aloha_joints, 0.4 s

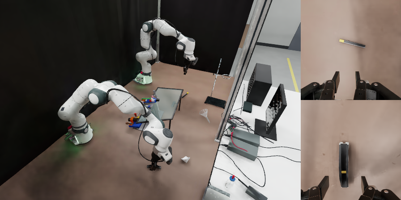R joints 18 44 -14 -91 5 119 -23, 627 -490 34, -25 -12 -96, 41 -91 1, 62. L joints -37 -8 29 -126 5 117 -12, 496 489 283, -5 2 -100, 4 -100 -2, 33. Camera 954 -1103 1122, -39 70 -60, 88 48 0
[-0.639, -0.133, 0.511, -2.204, 0.096, 2.041, -0.209, 0.37, 0.306, 0.772, -0.250, -1.583, 0.082, 2.083, -0.397, 0.71]

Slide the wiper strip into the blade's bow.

[-0.639, -0.129, 0.511, -2.202, 0.096, 2.041, -0.209, 0.37, 0.301, 0.765, -0.244, -1.624, 0.094, 2.127, -0.406, 0.70]
